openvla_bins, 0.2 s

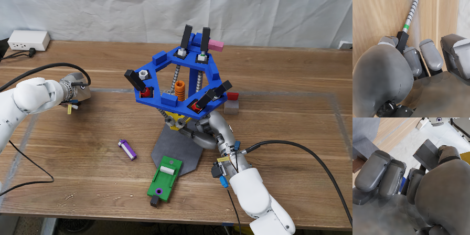R 11 6 864, -94 -15 32, -32 75 -58, 31, tips -31 -146 235, -29 -189 237, -7 -141 131, 15 -145 126, 32 -144 124. L -358 -61 1111, -56 12 82, 60 -63 50, 14, tips -46 149 235, -45 171 235, -18 134 146, 1 139 144, 16 150 121. Camera 853, 1 -61 -79

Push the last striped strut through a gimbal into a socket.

128 128 128 128 128 128 0 128 128 128 128 128 128 128 128 128 128 128 128 128 128 128 129 116 113 128 128 128 0 128 128 128 128 128 128 128 128 128 128 128 128 128 128 128
